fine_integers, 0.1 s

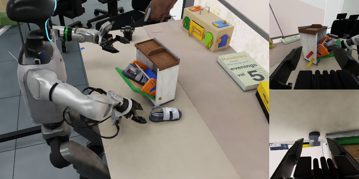R 330 -110 37, 71 5 -70, -2 100 5, 63. L 301 167 183, 72 -69 1, -69 -72 0, 79. Camera 159 -756 767, 16 73 -67, 98 -21 0
33028,-11043,3705,-64,23522,669,6318,30117,16709,18265,17592,-7069,17860,7911

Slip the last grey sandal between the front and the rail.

33909,-10991,2973,54,23656,366,6384,30118,16709,18267,17592,-7046,17863,7960
